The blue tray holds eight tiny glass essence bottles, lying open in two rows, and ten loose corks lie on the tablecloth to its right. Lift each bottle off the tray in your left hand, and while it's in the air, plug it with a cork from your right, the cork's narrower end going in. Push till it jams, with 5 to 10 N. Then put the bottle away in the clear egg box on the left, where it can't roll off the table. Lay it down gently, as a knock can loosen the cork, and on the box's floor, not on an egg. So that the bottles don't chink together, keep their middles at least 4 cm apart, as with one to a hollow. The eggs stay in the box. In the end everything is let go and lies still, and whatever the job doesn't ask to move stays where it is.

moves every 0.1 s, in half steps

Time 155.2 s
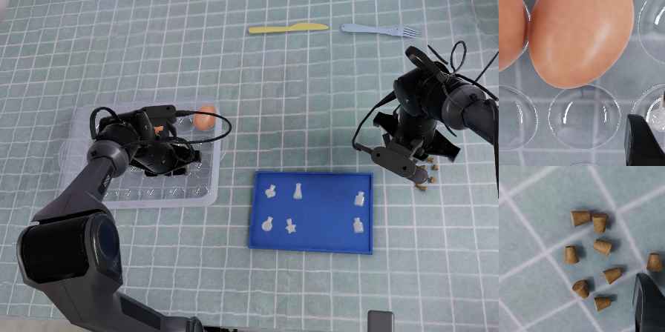C564 R530712339502600497418503558013 L420710342501599512600500496028

R500522498 L500484502
R500522498 L500472504
R502522496 L499452508
R502520496 L499438512
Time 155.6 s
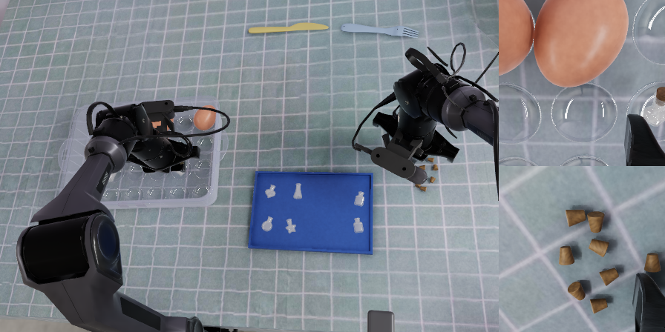C564 R530713339501600498418502558013 L420706343500599510600500496028

R502518494 L499426514
R502516494 L501422512
R502516496 L528434496
R502516496 L555448482500498498500
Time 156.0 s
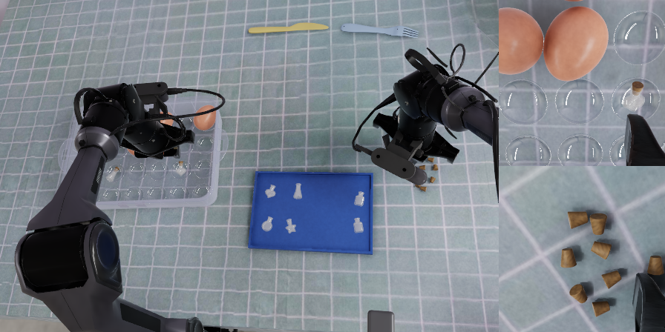C564 R530714339501600497418503558013 L423695344500599511600500495028

R502512496 L557466480
R502508498 L560480476
L566488473
L576494465
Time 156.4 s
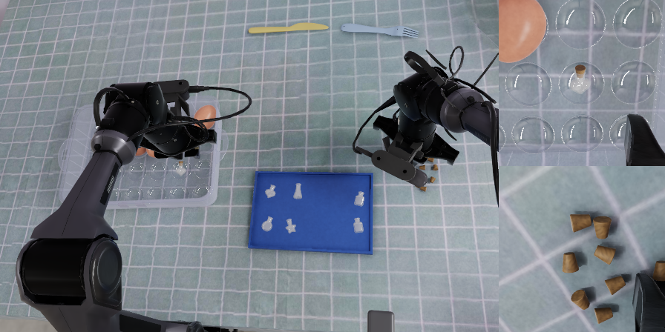C564 R530715339502600497418503557013 L434692341501599510600500495028

L577500461500498500500
L577502461502500500500
L575502461
L576506465502500500500
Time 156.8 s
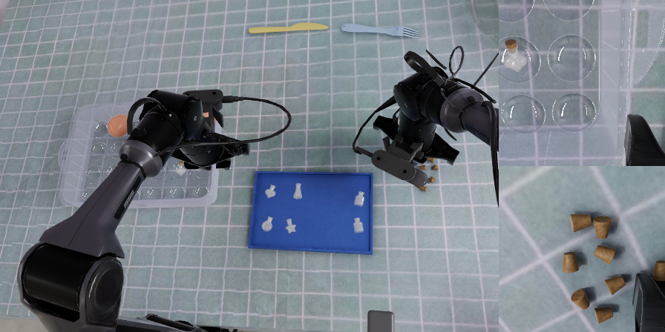C564 R530715339502600497418503557013 L448692334500600509600501493028

L576512469504500500500
L576516471
L574528473504500500500
L573540477
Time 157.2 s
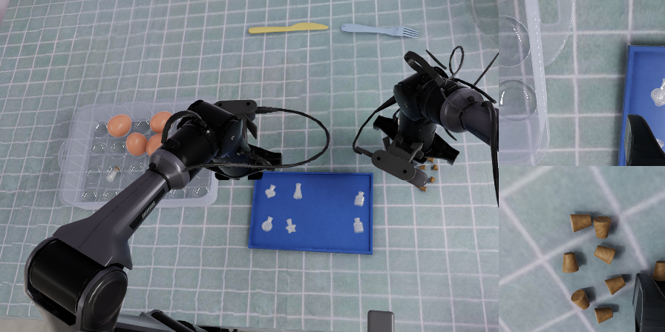C564 R530715339502600497418503557013 L461695329500599511600501492028

L571548479500500500500
L547536487
L541532487
L537532487
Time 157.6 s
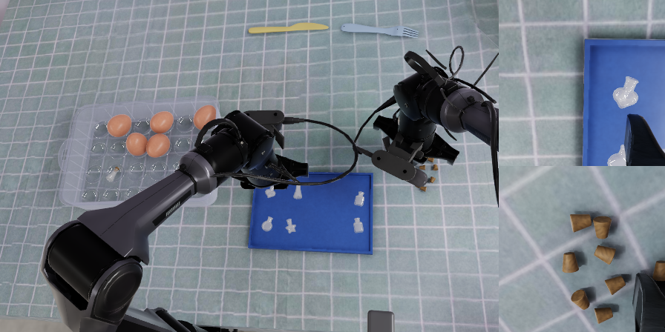C564 R530715339501600497418503557013 L469700327499599510600502491028

L539532487
L535530490
L526524492
L520520493
